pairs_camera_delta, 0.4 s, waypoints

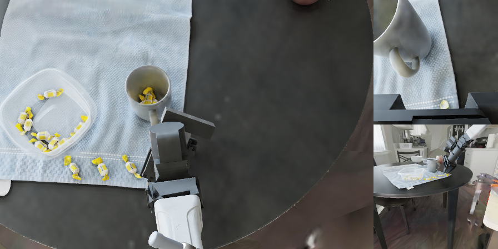R -56 84 1015, -11 -28 95, 93 32 20, 28. Camera 1003, 0 -36 -93

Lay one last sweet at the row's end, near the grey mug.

position x=+0 y=-14 z=-19 rotation rx=+1.5 ry=-0.2 rz=+0.1 grip=-1
